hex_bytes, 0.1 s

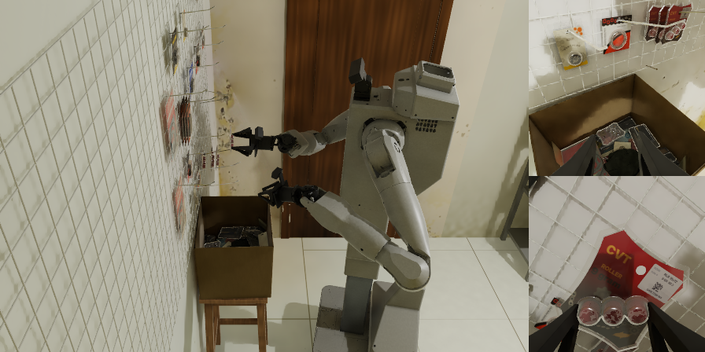R -119 977 1673, -99 -10 -8, -1 -57 82, 54. L -6 1108 1506, -84 28 47, 50 1 87, 32. Base. Camera 2355, 0 56 83, 100 0 0

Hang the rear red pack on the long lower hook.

76C8297818537E9817777800800800800800800A4E800800800
